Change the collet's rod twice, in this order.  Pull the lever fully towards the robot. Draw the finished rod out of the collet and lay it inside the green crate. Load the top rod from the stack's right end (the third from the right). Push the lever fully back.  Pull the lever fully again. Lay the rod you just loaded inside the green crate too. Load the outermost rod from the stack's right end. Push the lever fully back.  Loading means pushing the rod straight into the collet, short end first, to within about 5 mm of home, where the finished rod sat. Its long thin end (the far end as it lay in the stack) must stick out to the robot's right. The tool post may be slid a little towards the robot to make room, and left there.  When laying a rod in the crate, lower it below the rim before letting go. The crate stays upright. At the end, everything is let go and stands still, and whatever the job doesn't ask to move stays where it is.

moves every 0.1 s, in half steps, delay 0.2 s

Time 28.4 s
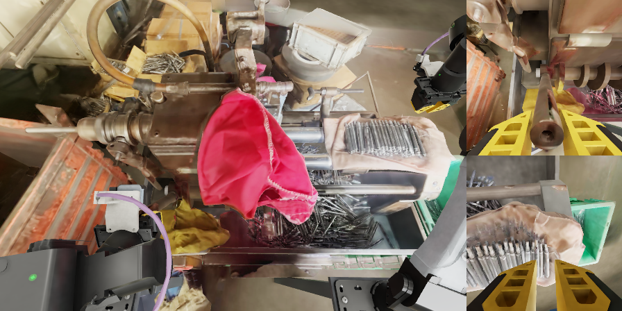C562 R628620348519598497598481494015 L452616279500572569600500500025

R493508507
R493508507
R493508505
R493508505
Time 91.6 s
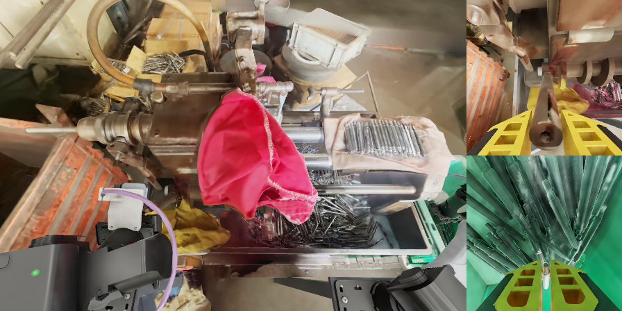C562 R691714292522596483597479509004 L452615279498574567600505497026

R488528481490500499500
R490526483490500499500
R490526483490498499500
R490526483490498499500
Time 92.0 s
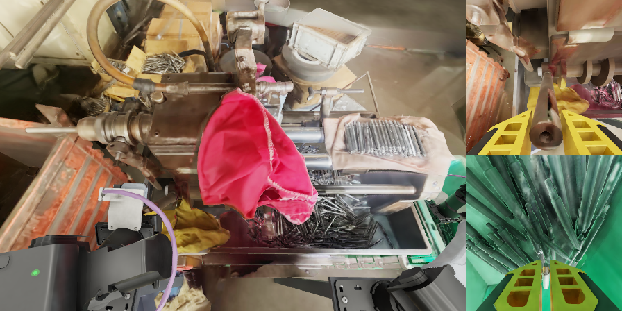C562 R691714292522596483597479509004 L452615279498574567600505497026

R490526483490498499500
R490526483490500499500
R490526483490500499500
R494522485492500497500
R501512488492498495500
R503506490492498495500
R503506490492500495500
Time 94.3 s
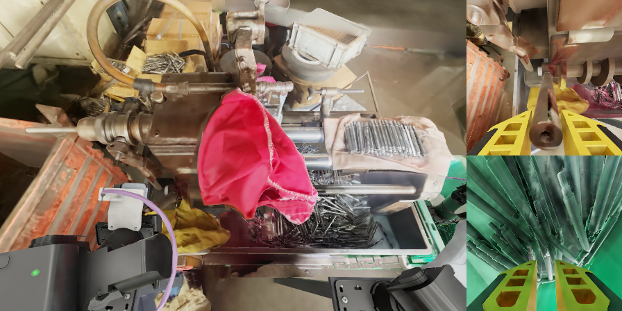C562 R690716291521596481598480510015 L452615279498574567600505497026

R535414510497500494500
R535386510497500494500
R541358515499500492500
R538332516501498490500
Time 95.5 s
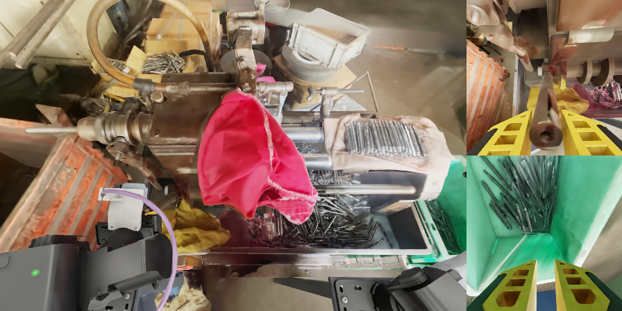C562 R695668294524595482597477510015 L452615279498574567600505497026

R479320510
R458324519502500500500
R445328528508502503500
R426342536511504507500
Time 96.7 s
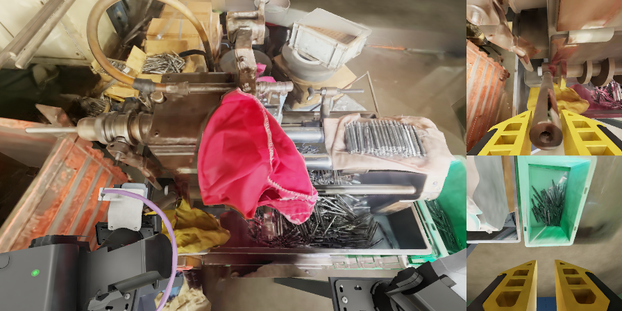C562 R666613311514599493599486508015 L452615279498574567600505497026

R370496564532508506500
R392510566534510504500
R408518566534512504500
R435550559523512509500
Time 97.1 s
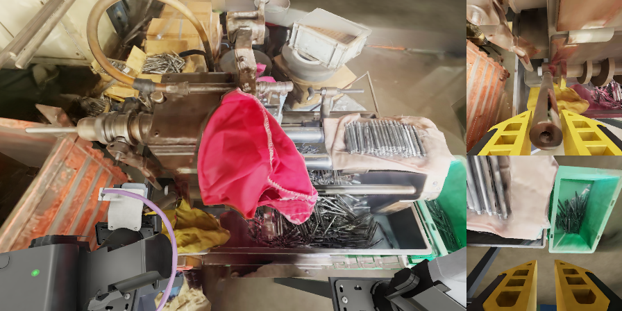C562 R642615316506600498600494507015 L452615279498574567600505497026

R454578549512512515500
R480558538509510513500
R491542525505508511500
R492524513505506509500
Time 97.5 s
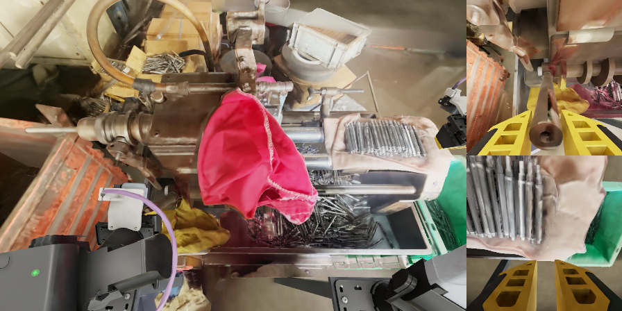C562 R633623322502600503600498504015 L452615279498574567600505497026

R493508511506504505500
R493508511506504505500
R493508507504504504500
R493508507504502504500
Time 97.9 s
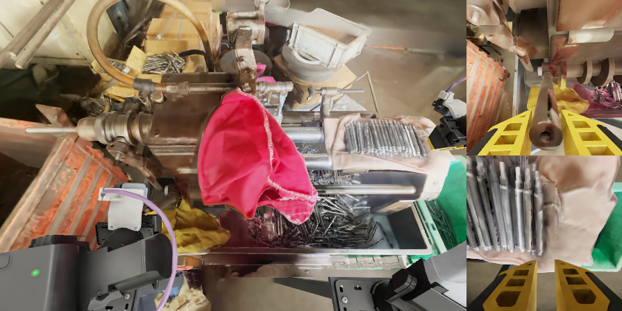C562 R633625323500600503600499502015 L452615279498574567600505497026

R493508507504502504500
R493508507504502504500
R493508507504502504500
R493508507504502504500
R493508507504502504500
R493508505
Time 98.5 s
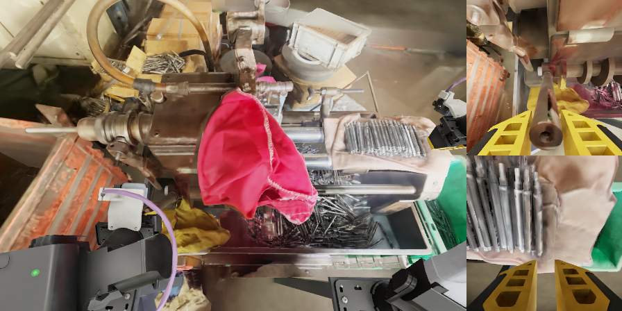C562 R633625323500600504600500502015 L452615279498574567600505497026

R494506503
R496504502
R496504502
R498504502
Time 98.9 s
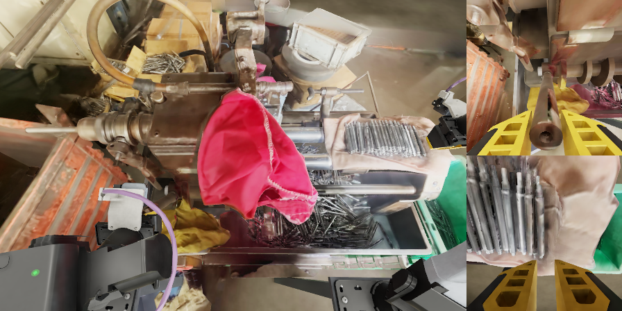C562 R632626324499600505600501501015 L452615279498574567600505497026

R498504500
R498504500
R498504500
R498504500
R498504500
R498504500
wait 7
R499512494498500502500
R495524489495500506500
R495528489493500505500
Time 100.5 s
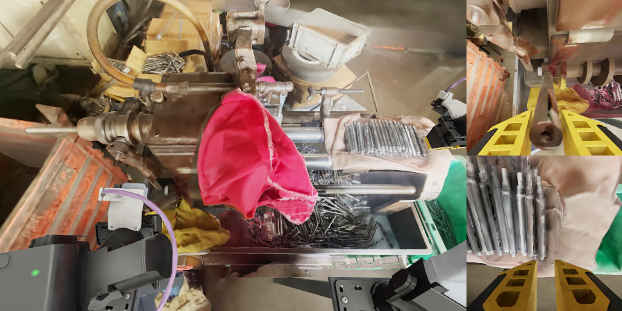C562 R632626324499600505600501501015 L452615279498574567600505497026

R497526492494500503500
R501516494
R502508496
R502506498498500500500
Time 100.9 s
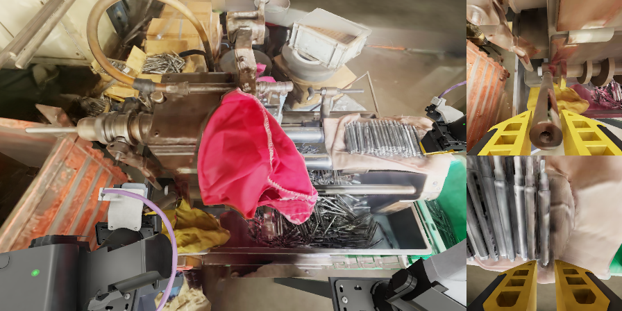C562 R631631322496600501600504501015 L452615279498574567600505497026

R502506498
R502506498
R502508496
R500508496498500502500
R500510496
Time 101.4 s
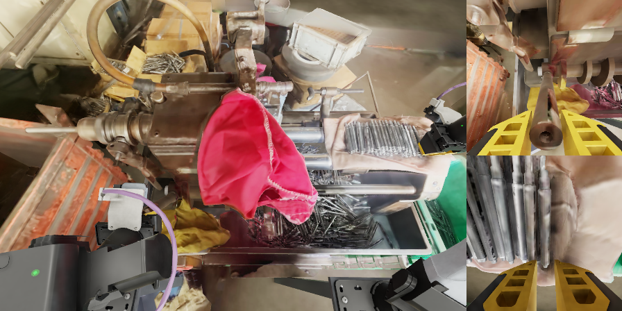C562 R631632322496600501600504501014 L452615279498574567600505497026

R499510494
R499510494
R499508494
R497508492
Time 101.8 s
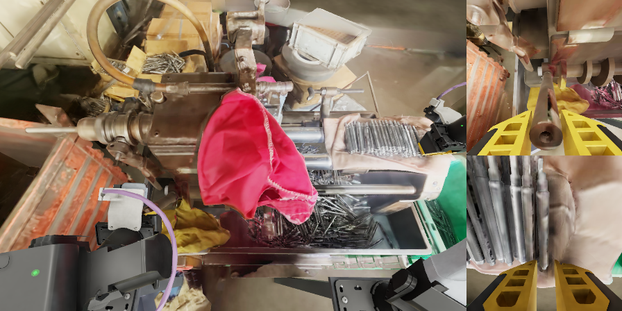C562 R631632323496600502600504501014 L452615279498574567600505497026

R497508492
R497508492
R497508492
R497508492
R497508492496500504500
R497508492496500504500
R497506494
R495506493
R495506493
R495506493
R495506493
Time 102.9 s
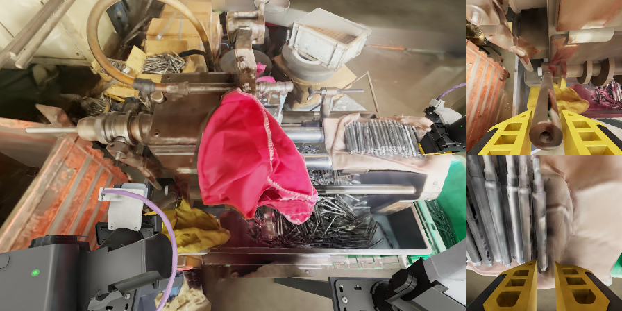C562 R632632323496600502600504500014 L452615279498574567600505497026

R495506493496498504486
R495506493496498504486
R499502494496498502493
R499502494496500502493
R499502494496500502493
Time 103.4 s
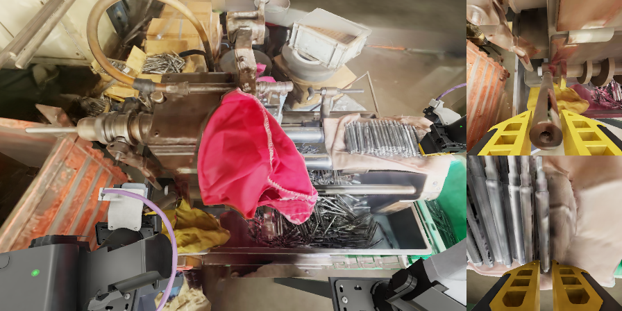C562 R631633323495600502600505500008 L452615279498574567600505497026

R499502494
R499502494
R499502494
R499502494
R499502494
R499502494
R499502494
R499502494
R499502494
R499502494
R498502496
R498502496
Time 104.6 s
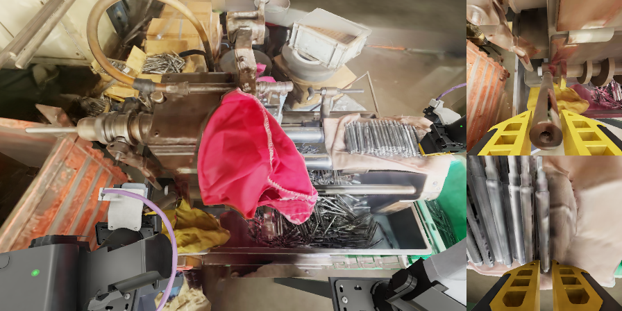C562 R631633323495600501600505501008 L452615279498574567600505497026

R498502496
R498482496
R498462496
R496444498
R496426504500500496493
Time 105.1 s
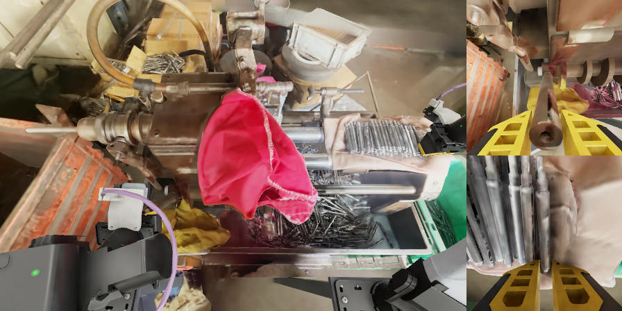C562 R631632322494600500600506500008 L452615279498574567600505497026

R487432523504504486493
R480442538507506477493
R485452541509506475493
R485462541512504483493
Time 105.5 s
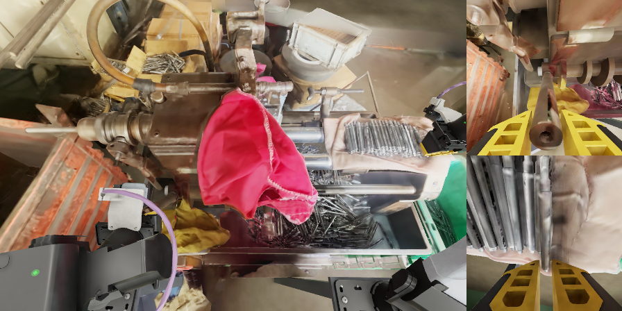C562 R628629321494600493600506498008 L452615279498574567600505497026

R483472540515502492493
R492480535515504494493
R501486528515506496493
R503490527514506498493
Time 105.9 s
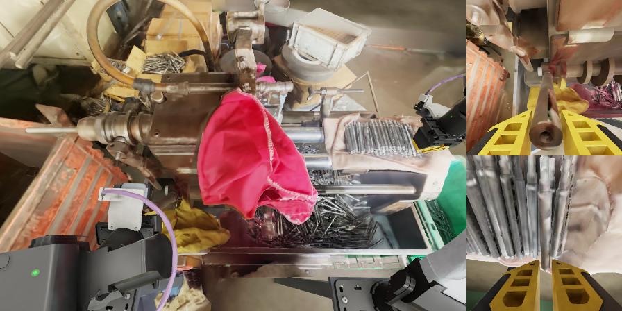C562 R624629323497600492600503499008 L452615279498574567600505497026

R501492528514504498493
R501494530514504498493
R499494530514504498493
R499494530514502498493
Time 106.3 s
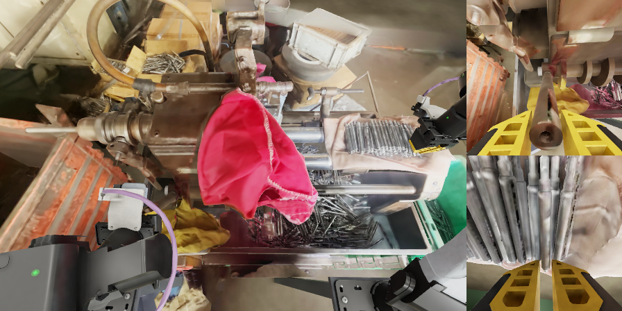C562 R624630323495599491600504497008 L452615279498574567600505497026

R501492528515502496493
R503492528515502496493
R503492528515502496493
R503492528515502496493
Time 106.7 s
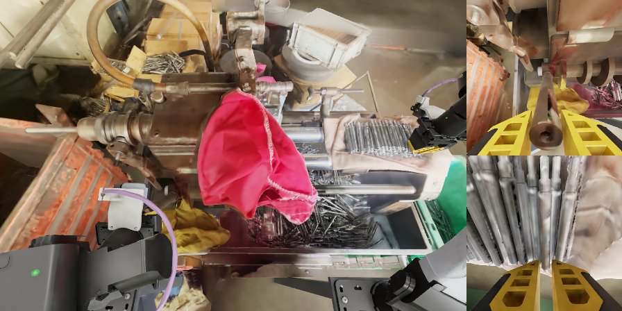C562 R623631324494599491600505496008 L452615279498574567600505497026

R503492528515500496493
R503492528515500496493
R503492528515500496493
R503492528515500496493
R503492528515500496493
R503492528515500496493
R503492528515500496493
R501492526515500496493
R501492524513500495493
R501492524512500497493
R502492522510500497493
R502490518510498497493
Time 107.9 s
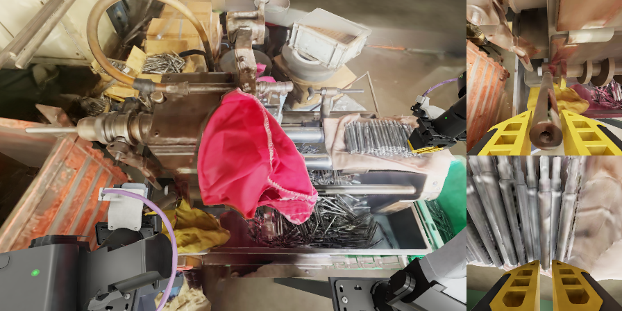C562 R623631324495600492600505495008 L452615279498574567600505497026

R500490514508498499493
R500490514506500499493
R501490512506500499493
R501490512506498499493
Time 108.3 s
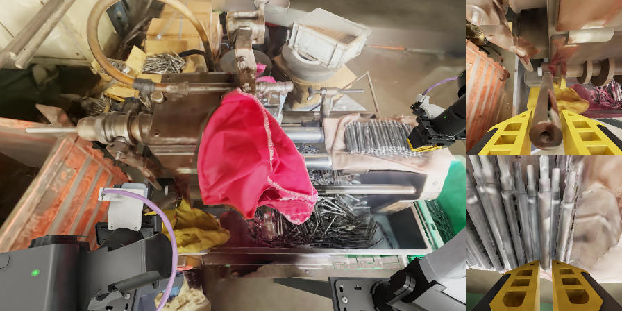C562 R623631325495600494600504495008 L452615279498574567600505497026

R501490512506498499493
R501490512506498499493
R501490512506498499493
R501490512506500499493
R501490512506500499493
R501490510506500499493
R501490510506500499493
R501490510506500499493
R500488514506498499493
R500486518508498497493
R500486520508498497493
R502486522510498497493
R500486520508498497493
R500486518508498497493
R500486518508498497493
R500486516508498497493
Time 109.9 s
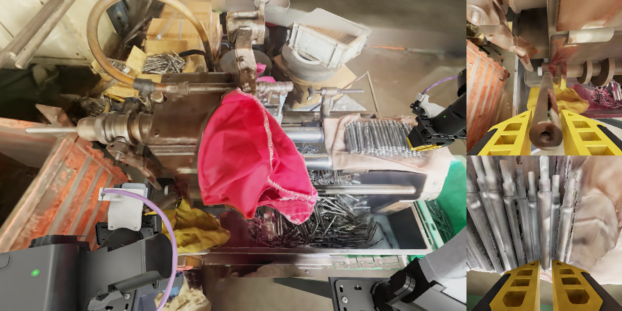C562 R623631326496600495600504496008 L452615279498574567600505497026

R500486514506498499493
R501486512506498499493
R501486512506500499493
R501486512
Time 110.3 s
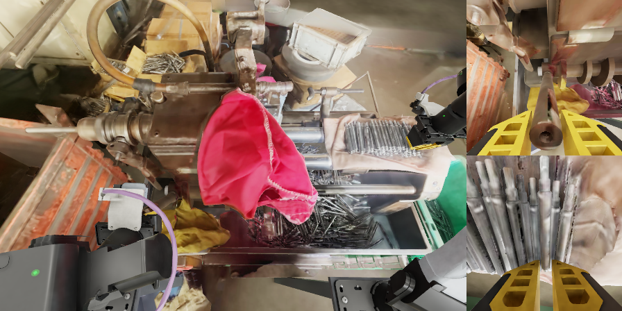C562 R623631327496600496600503496008 L452615279498574567600505497026

R501486510
R501486510
R501486510
R501486510
R501486510
R501486510
R501486510
R501488508
R502488502
R504488498
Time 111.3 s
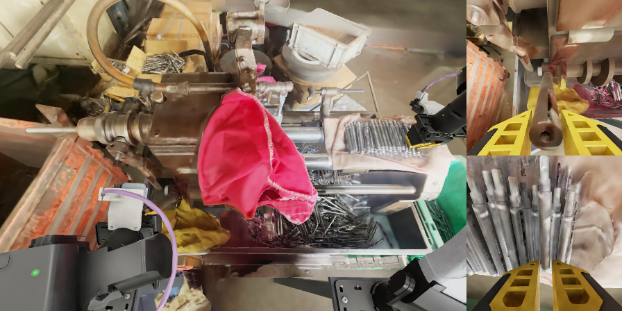C562 R623631328496600498600504497008 L452615279498574567600505497026

R504488498
R504490496
R504488496
R505488494
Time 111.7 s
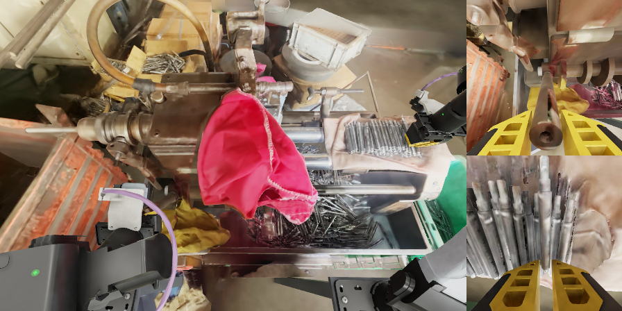C562 R623631329496600499600504497008 L452615279498574567600505497026

R505488494
R505488494
R505488494
R505490494
R505490494498500498514
R505490494498500498507
R505490494
R505490492
R507490491
R507490491
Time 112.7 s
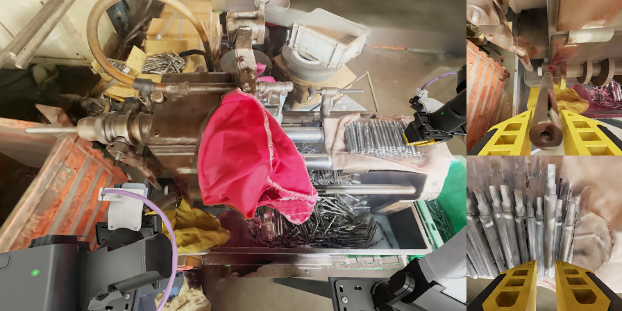C562 R623631330496600500600504497015 L452615279498574567600505497026

R507490491
R507490491
R505490491
R505466491
R505440491
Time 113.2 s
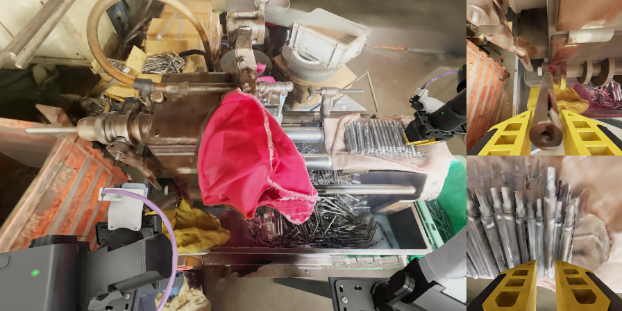C562 R623630330496600501600504497015 L452615279498574567600505497026

R508422503494500495500
R507418511495500493500
R512438540492502485500
R519468563488504479500
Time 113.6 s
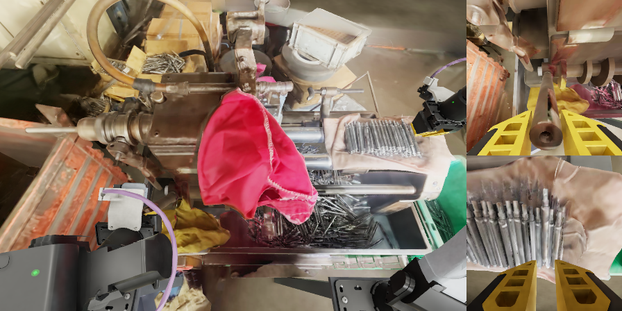C562 R625619335499600506600501498015 L452615279498574567600505497026

R519518564482506480500
R515562548473506485500
R505592511468508496500
R499600490468510502500
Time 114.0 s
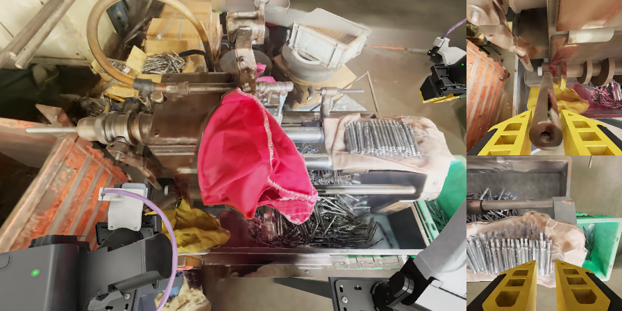C562 R625610351507599514600493499015 L452615279498574567600505497026

R501578472472508503500
R507554475478506500500
R510536479484504496500
R512530481486504496500
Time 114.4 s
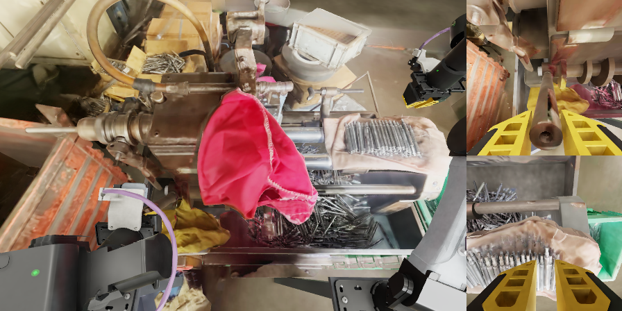C562 R624619353505600505600495497015 L452615279498574567600505497026

R512532481486504496500
R512532481486504496500
R512532481486504496500
R512532481486502496500
R512532481486502496500
R512532481486502496500
R512532481486502496500
R512532481486502496500
R512532481486502496500
R512530483486502496500
R510528483488502497500
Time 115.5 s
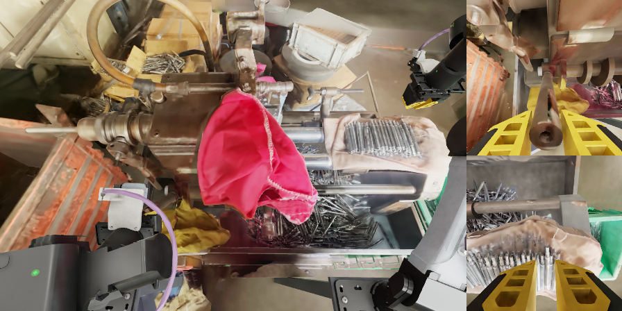C562 R624619353506600505600495496015 L452615279498574567600505497026

R508520487490502499500
R507506491
R507504493
R507504495
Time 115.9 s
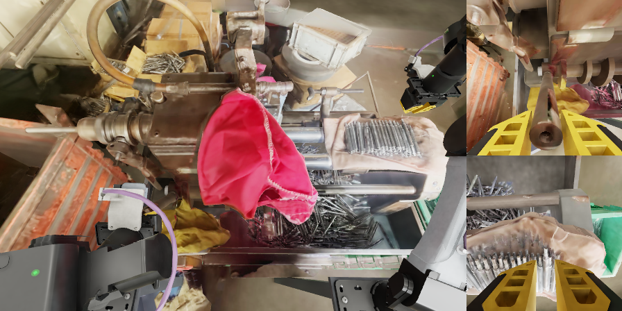C562 R624623352506600500600494497015 L452615279498574567600505497026

R507502495
R507502495
R507502495
R507504495
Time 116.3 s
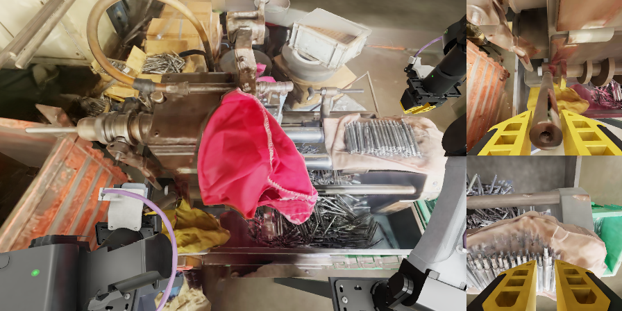C562 R624623352506600499600494497015 L452615279498574567600505497026

R507504495
R507504495
R507504495
R507504495
R506516497
R504530496494502499500
R504536496492502501500
R504538498494502499500
R504530498
R504518498496502500500
R506510503
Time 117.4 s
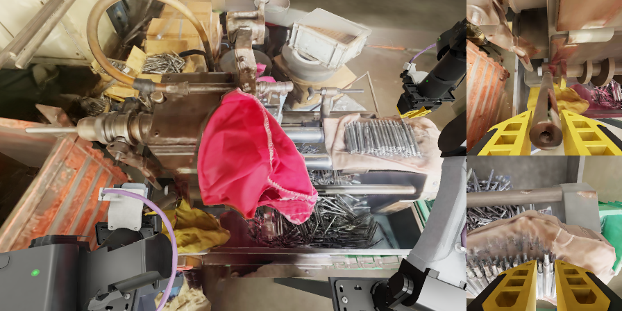C562 R624628350505600494600495496015 L452615279498574567600505497026

R506508505
R504510500
R504512500
R502514500
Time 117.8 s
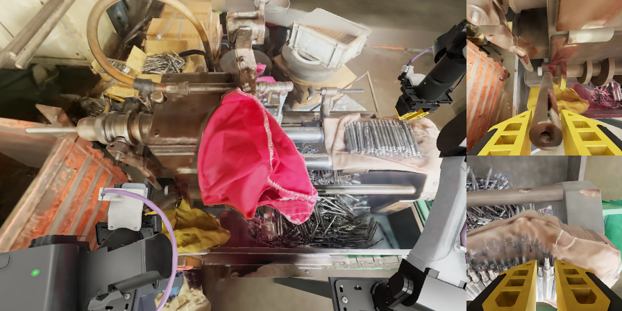C562 R624629351505600495600495496015 L452615279498574567600505497026

R502514500
R504514500
R504510502500500500500
R506508503
R504508502
R504508504
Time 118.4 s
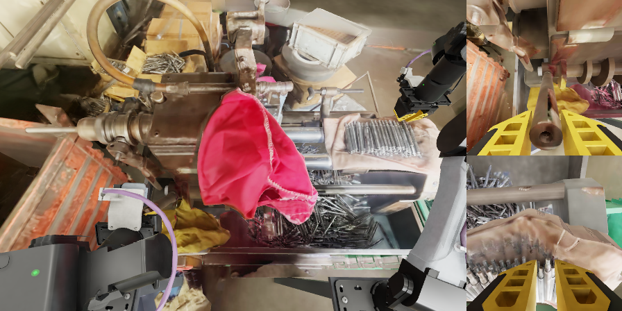C562 R624630350505600493600495496015 L452615279498574567600505497026

R506506503
R506506503
R504506504
R506504505
R506504505
R504504504
R504504502
R504502500
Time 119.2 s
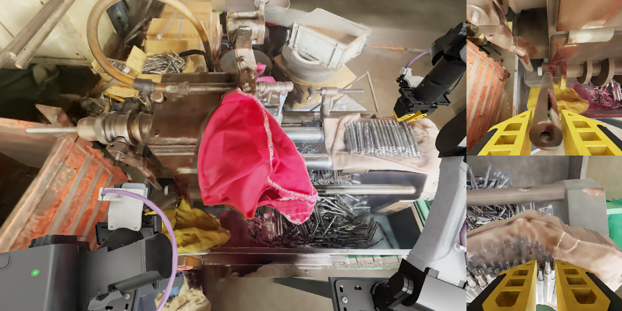C562 R624630350505600493600495496015 L452615279498574567600505497026

R504502500
R504502502
R504502500
R504502500
R504504500
R504502500
R504504500
R504502500
R504502500500500498486
R504504500500500498486
R504502500
R502504500
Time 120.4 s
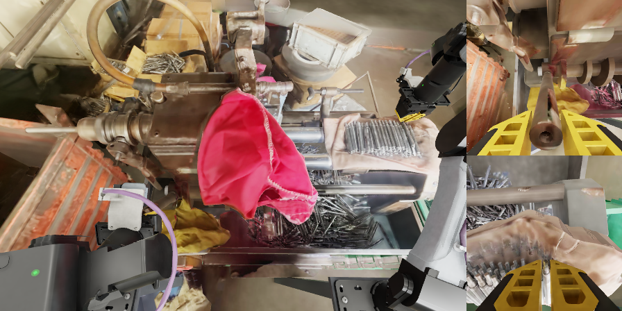C562 R624630350505600493600495496004 L452615279498574567600505497026

R502504500
R504504502
R502502502
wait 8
R502476500506500499497
R500450498514500500497
R484432496516510500497
R468414494516518500497
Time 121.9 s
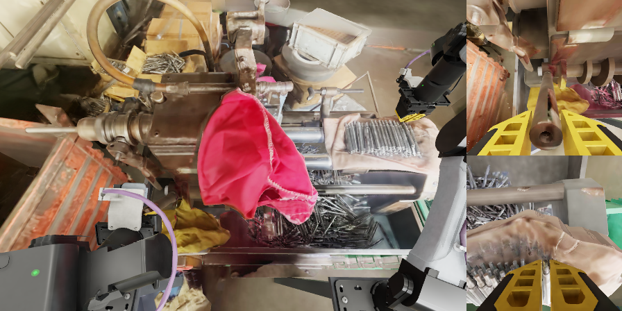C562 R624630350505600494600494496004 L452615279498574567600505497026

R444408500516532500497
R421410505514540498497
R427426506512534499497
R423434504508540499497
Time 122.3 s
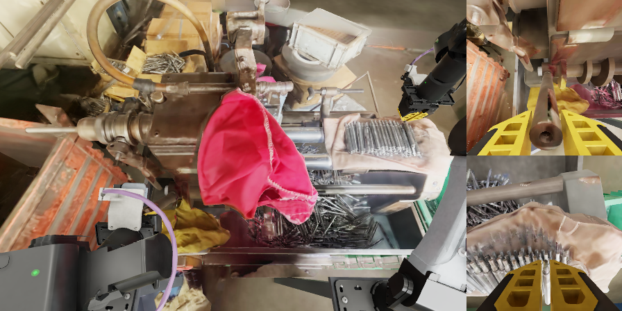C562 R621625348506600494599493486004 L452615279498574567600505497026

R424438496506546501497
R439442489504542502497
R430436482502544502497
R422432479502548502497
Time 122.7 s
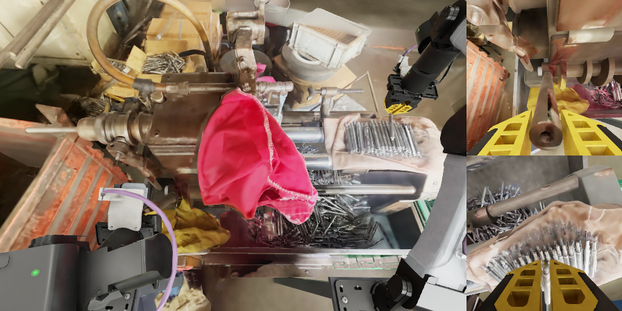C562 R609621351507600496595492469004 L452615279498574567600505497026

R434434479502540502497
R426434478504542504497
R420436477504546504497
R434442477504540504497
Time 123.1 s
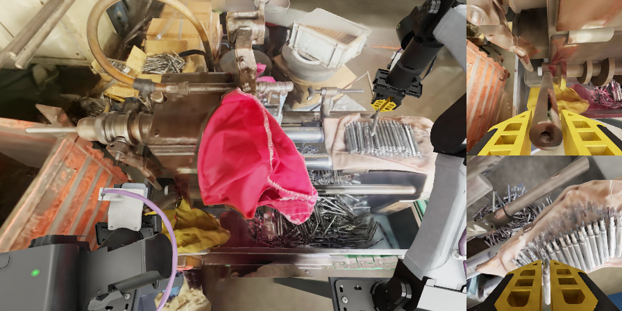C562 R597618351507600494586491451004 L452615279498574567600505497026

R422446475507542509497
R414450474509544513497
R432452480511538513497
R422452495518540516497
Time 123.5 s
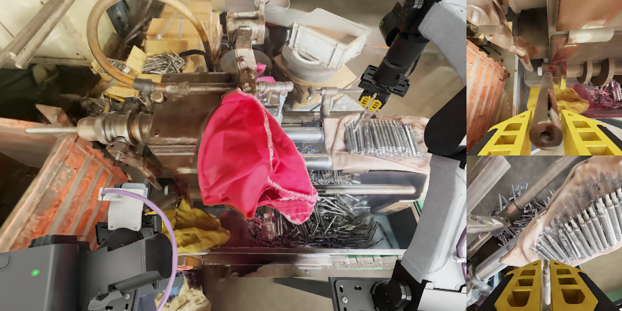C562 R588616349507599492577490437004 L452615279498574567600505497026

R416458499522544517497
R426460498520538516497
R415460503524540517497
R411460506526544517497
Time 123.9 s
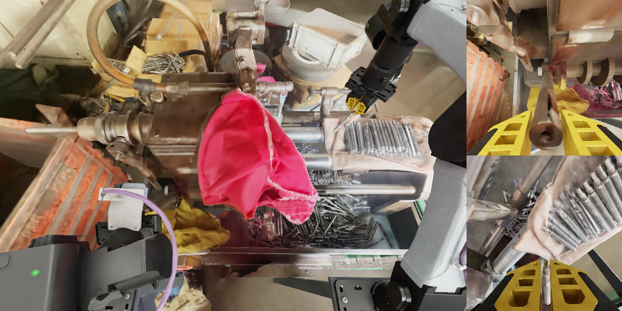C562 R577615346502600493563494422004 L452615279498574567600505497026

R425462502522538517497
R419458505524540519497
R415460507526542519497
R427460504522538517497
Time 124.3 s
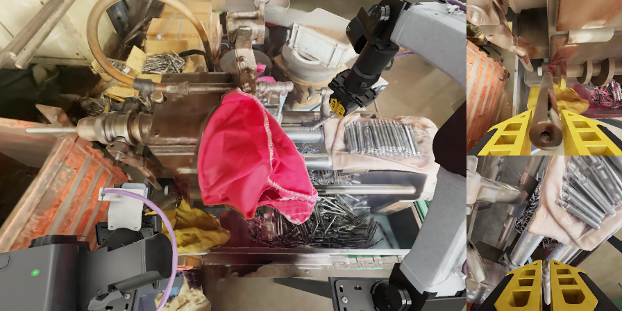C562 R566615346498600500549501413004 L452615279498574567600505497026

R431470506518524518497
R442482512512516517497
R461484508510510515497
R461488504506504515497
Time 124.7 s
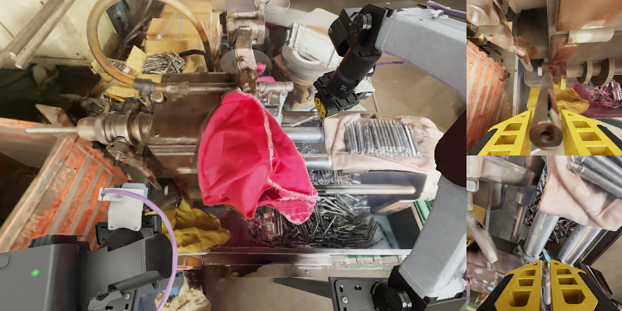C562 R556615347495600506536507407004 L452615279498574567600505497026

R460496500502502514497
R458498497502500514497
R464498496501500512497
R468502494499500510497
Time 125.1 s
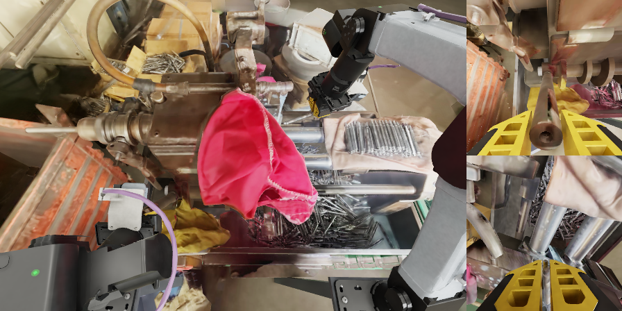C562 R553616347493599508533510406004 L452615279498574567600505497026

R470504497499500510497
R470506497499498510497
R468510496497498512497
R468514494497498512497
